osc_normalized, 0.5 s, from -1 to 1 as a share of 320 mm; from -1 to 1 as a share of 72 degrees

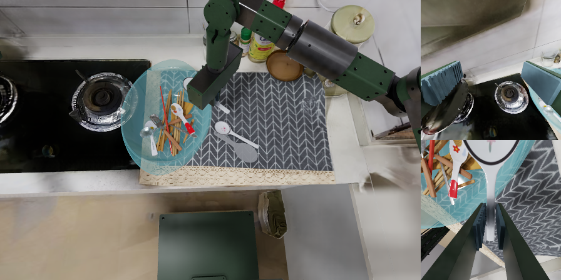R 512 -18 137, -1 -1 -100, 77 -64 0, 14. L 458 377 419, 93 2 -36, -10 -95 -31, 86. Camera 226 19 682, 29 -4 -96, -3 -100 3

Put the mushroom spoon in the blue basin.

[-0.129, 0.307, -0.146, 0.000, -0.001, -0.001, 1.00, 0.000, 0.000, 0.000, 0.000, 0.000, 0.000, -1.00]
